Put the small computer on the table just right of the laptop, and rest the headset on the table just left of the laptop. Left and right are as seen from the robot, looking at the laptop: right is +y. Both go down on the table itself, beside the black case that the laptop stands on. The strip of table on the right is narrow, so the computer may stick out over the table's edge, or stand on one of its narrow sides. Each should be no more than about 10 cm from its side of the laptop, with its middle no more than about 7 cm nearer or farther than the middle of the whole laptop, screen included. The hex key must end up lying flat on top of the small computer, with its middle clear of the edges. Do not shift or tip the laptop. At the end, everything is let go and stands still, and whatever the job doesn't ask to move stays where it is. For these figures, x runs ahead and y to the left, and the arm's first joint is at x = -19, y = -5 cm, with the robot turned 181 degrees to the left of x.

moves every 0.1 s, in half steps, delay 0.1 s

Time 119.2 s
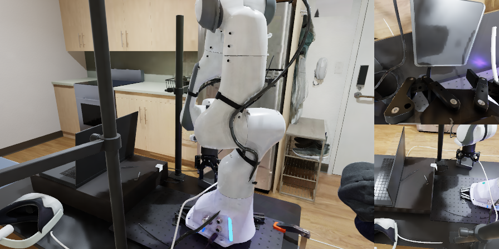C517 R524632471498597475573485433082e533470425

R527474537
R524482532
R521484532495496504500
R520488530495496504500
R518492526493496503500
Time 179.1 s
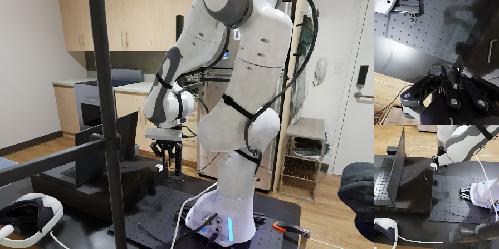C517 R476611469498600503401498511020e531468400

R393510487494482498500
R399514489495484496500
R417516492495488496500
R428520494495490496500
R436524496495494496500
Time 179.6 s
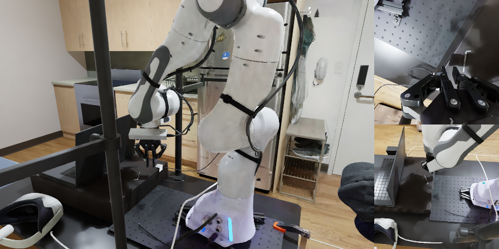C517 R461611466498600502400498500020e527468406

R442526498495496496500
R454522499
R460522501497498498500
R464522501
R467522501
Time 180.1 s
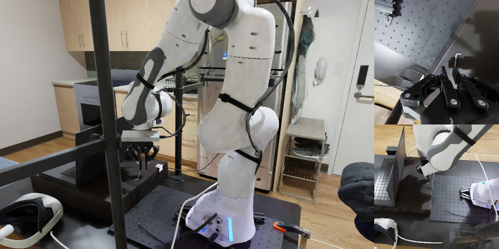C517 R455613465499600500400499497020e523469411

R466524500
R466524500501500498500
R464524501
R466522503
R470518503
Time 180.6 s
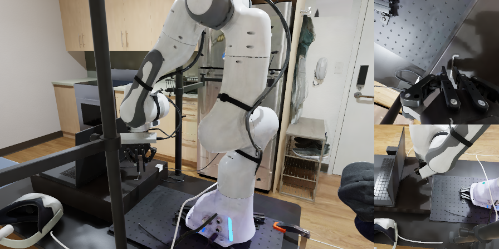C517 R453615464501600500400501495020e521470414

R475516504
R476514505
R476512505
R476512505
R478512504
R479512505
R479512505
R479512505
R479512505
R479512505
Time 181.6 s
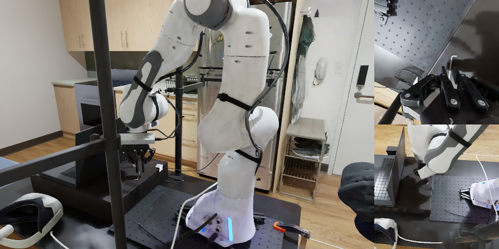C517 R452616464501600500400501495020e520470415

R482512504
R488510503
R493506503
R499502504
hold
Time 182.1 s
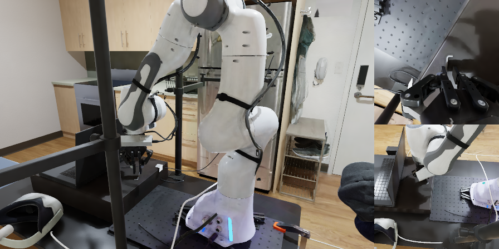C517 R449618464500600500400500496020e518471418

R503498502
R504496501
R504496501
R504496501
R504496501
R504496501
R504496501
R504496501
R504496501
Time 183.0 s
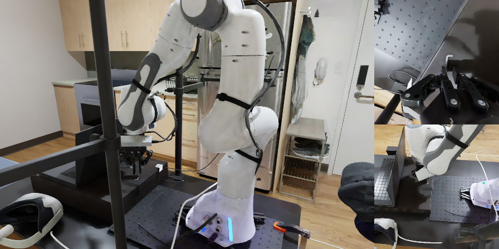C517 R449618465500600500400500496020e518471418

R504502501
R506508499
R506508499
R505514496
R506518495
R506520495
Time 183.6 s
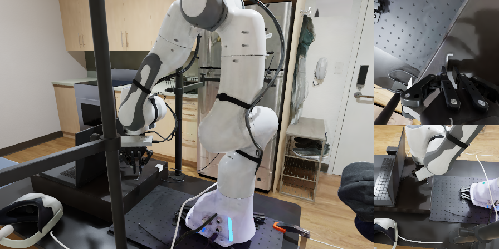C517 R449618465500600501400500496020e518471419

R506518495
R506516495
R505516494
R504516495
R504516495
